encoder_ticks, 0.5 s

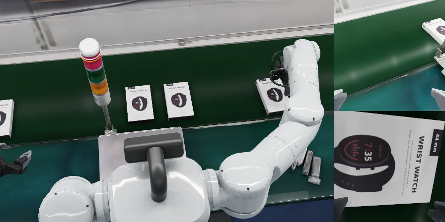R joints -16 -38 4 -35 -8 -23 59, 528 -548 66, 24 -6 -97, 97 11 23, 79. L joints 140 -61 -167 -129 -29 45 -70, 254 401 258, 74 -33 -59, -41 -91 -1, 79. Camera -307 17 1288, 53 -7 -85, -12 -99 0
1862,1615,2096,1648,1959,1788,2723,79,3645,1358,150,580,1714,2555,1254,79

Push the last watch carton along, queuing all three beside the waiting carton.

1857,1632,2101,1690,1942,1737,2712,79,3645,1358,150,580,1714,2555,1254,79
